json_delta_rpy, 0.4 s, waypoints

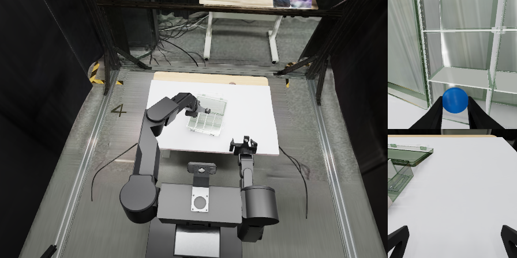R 439 -231 57, 92 1 -39, 1 -100 1, 99. L 614 45 47, 24 -14 -96, -94 21 -27, 27. Camera -166 17 1251, 48 2 -87, 5 -100 1

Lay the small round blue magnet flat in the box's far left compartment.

{"right": {"position": {"x": -1.2, "y": 1.2, "z": -2.2}}, "left": {"position": {"x": 3.7, "y": -0.1, "z": -13.1}, "rotation": {"roll": 0.4, "pitch": 0.3, "yaw": 0.5}, "grip": 0.17}}
